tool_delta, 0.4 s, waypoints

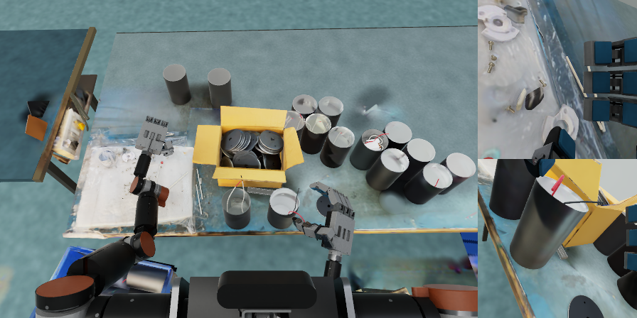R 205 1039 361, -65 66 39, -65 -21 -73, 110, tips -101 -43 147, -142 -172 142, -115 -192 138, -86 -207 137. L -363 1194 740, -31 94 16, -32 -26 91, 22, tips -99 70 133, -91 103 128, -65 117 125, -37 129 117. Camera 1232, -2 88 48, 100 2 0

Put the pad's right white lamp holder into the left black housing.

R500500499500500500503t500500500i501501500m501501500r501501500 L503488497517487496532t499492505i486522511m487522512r489522514
